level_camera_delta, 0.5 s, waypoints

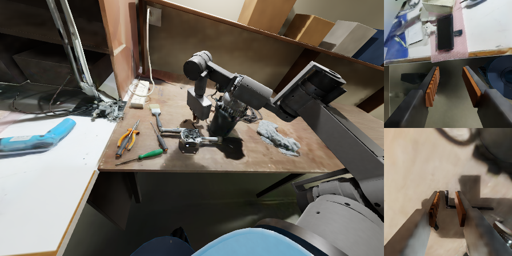R 113 408 490, 15 98 9, 53 0 -85, 20. L -540 224 -99, -24 87 43, 97 24 5, 30. Base. Head -33 48. Camera 431, 15 68 71, 98 -22 0

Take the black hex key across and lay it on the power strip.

R500509500500500500499 L500500500500500500499 B500500500 E501500
